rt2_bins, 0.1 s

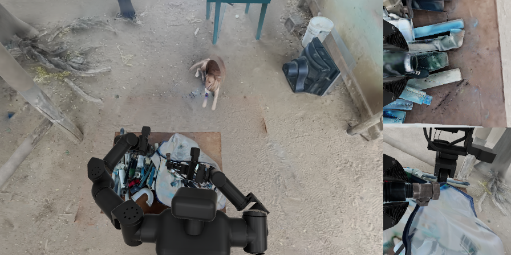R 381 158 204, 38 74 -55, 20 -65 -74, 30. L 495 315 72, 17 -1 -99, -5 -100 0, 38. Camera -86 -3 1465, 50 3 -87, 4 -100 -1

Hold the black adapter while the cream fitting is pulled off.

0 128 128 128 128 128 128 255 128 128 128 128 128 128 129
